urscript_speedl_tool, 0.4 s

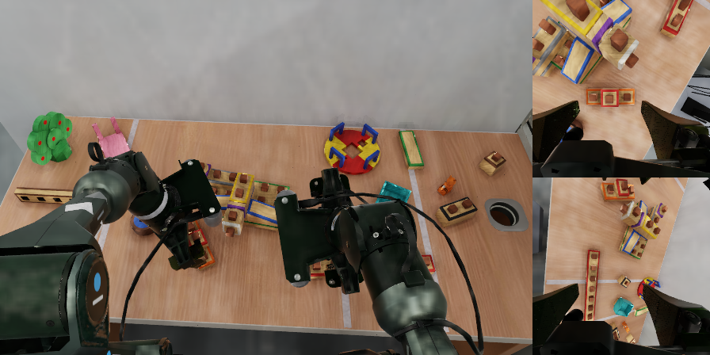R 93 570 309, -8 88 46, -16 -47 87, 99. L -135 657 345, 24 97 11, 43 -1 -90, 99. Camera 712, 0 81 58, 100 0 0

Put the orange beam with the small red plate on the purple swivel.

speedl(in_tool([0.000, 0.000, 0.000, 0.00, 0.00, 0.00]), a=5) # right
rq_move(0) # right
speedl(in_tool([-0.003, -0.004, 0.046, 0.01, 0.00, -0.02]), a=5) # left
rq_move(0) # left
